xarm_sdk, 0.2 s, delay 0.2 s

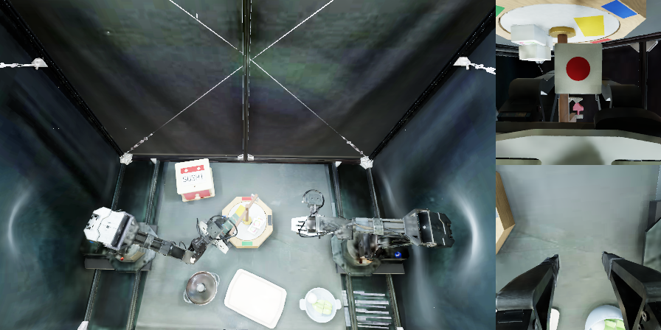R 56 -244 152, 18 -2 -98, -7 -100 1, 46. L 78 59 126, 67 -64 -38, 69 72 1, 35. Camera -206 -10 1247, 44 0 -90, 2 -100 1
right.set_servo_cartesian([56.0, -244.2, 151.8, 179.3, -10.3, -3.8])
right.set_gripper_position(612)
left.set_servo_cartesian([78.4, 59.0, 125.9, 178.2, 67.9, 134.5])
left.set_gripper_position(472)

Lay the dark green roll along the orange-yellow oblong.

right.set_servo_cartesian([56.0, -244.4, 151.6, 179.3, -10.3, -3.7])
right.set_gripper_position(600)
left.set_servo_cartesian([125.1, 60.4, 115.5, 178.5, 67.8, 145.7])
left.set_gripper_position(321)
